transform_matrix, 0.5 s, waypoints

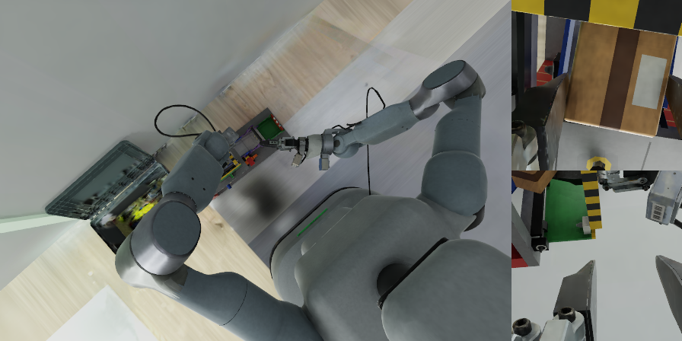R 389 -56 324, 70 72 1, 0 -1 100, 34. L 466 106 260, 6 7 -100, -100 -6 -6, 49. Camera 294 68 1283, 4 -4 -100, -68 -74 0
right matrix: -0.716 -0.003 0.698 0.389 0.698 -0.007 0.716 -0.056 0.003 1.000 0.007 0.324; gripper: 0.034
left matrix: 0.062 -0.996 0.058 0.466 -0.996 -0.057 0.072 0.106 -0.068 -0.062 -0.996 0.260; gripper: 0.049

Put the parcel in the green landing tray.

right gripper: 0.035
left matrix: 0.069 -0.996 0.061 0.465 -0.995 -0.064 0.080 0.106 -0.076 -0.067 -0.995 0.239; gripper: 0.006
